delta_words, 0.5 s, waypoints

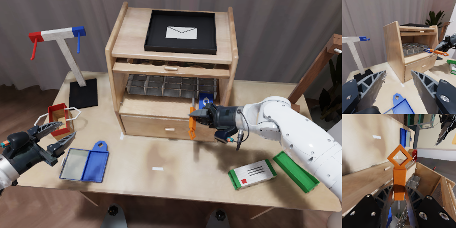R 71 618 408, -77 54 34, -56 -83 5, 24. L -319 568 325, 56 26 79, 82 0 -58, 60. Camera 821, 0 83 56, 100 0 0

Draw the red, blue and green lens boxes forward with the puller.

R left 5 up 2 near 56 tipright 3 close 24 L right 0 close 1
